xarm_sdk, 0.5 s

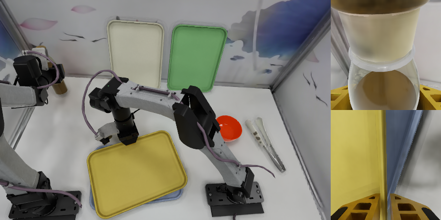R 196 58 54, -19 -10 -98, 93 29 -21, 8. L 488 382 138, 93 13 -35, 14 -99 0, 55. Camera -119 1 707, 57 -11 -82, -7 -99 9
right.set_servo_cartesian([195.9, 57.9, 54.3, -167.8, 2.3, 107.7])
right.set_gripper_position(70)
left.set_servo_cartesian([488.3, 381.8, 137.6, 179.8, -69.7, 8.4])
left.set_gripper_position(501)

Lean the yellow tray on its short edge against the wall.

right.set_servo_cartesian([198.7, 65.1, 88.4, -169.4, 0.6, 107.7])
right.set_gripper_position(0)
left.set_servo_cartesian([486.3, 381.4, 177.2, 179.3, -75.1, 9.0])
left.set_gripper_position(341)
